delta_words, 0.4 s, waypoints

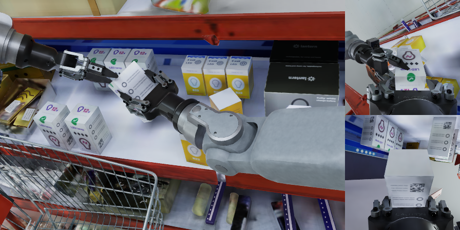R -191 477 633, -69 -1 73, -72 19 -67, 61. L -224 459 630, 83 56 1, -44 63 64, 79. Camera 705, -14 68 72, 98 20 0

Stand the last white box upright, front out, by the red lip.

R left 10 up 8 tipaway 0 close 4 L right 12 down 8 tipaway 0 open 1
